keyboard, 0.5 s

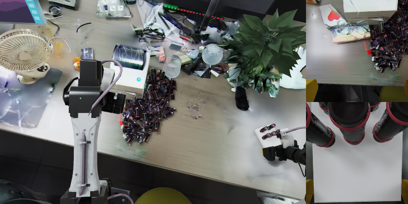R 671 1012 286, -14 86 48, 96 0 28, 94. L -89 725 352, 9 89 44, 99 -2 -17, 94. Camera 1026, 10 90 43, 99 -11 0

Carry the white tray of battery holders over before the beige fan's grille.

R> d1 r25 w1 x22
